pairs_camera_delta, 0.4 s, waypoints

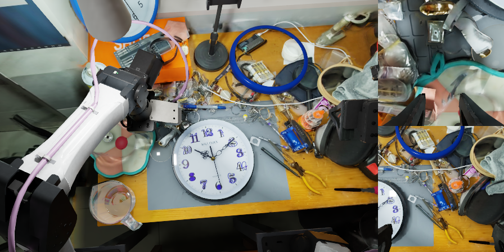R 318 -26 475, -4 -22 97, 100 -6 3, 90. L -113 -17 703, 5 23 97, 1 97 -23, 30. Camera 760, 0 -28 -96

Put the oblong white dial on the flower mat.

R: position x=+0 y=+0 z=+0 | L: position x=+39 y=-8 z=+21 rotation rx=-2.7 ry=-2.8 rz=+3.5 grip=+1
